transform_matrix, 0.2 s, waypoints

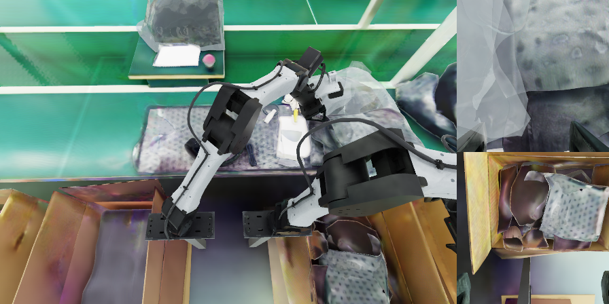R -37 -480 207, 0 -23 -97, -100 -1 0, 97. L 346 -322 126, -8 -73 -68, -99 2 10, 60. Camera -113 12 701, 47 -2 -88, -2 -100 1
right matrix: 0.012 -1.000 0.002 -0.037 -0.973 -0.012 -0.230 -0.480 0.230 0.001 -0.973 0.207; gripper: 0.097
left matrix: 0.065 -0.994 -0.083 0.346 -0.688 0.016 -0.725 -0.322 0.722 0.104 -0.684 0.126; gripper: 0.060

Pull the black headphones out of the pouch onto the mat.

right matrix: 0.012 -1.000 0.002 -0.037 -0.973 -0.012 -0.231 -0.480 0.231 0.001 -0.973 0.208; gripper: 0.098
left matrix: 0.044 -0.998 -0.046 0.351 -0.656 0.006 -0.754 -0.317 0.753 0.064 -0.655 0.167
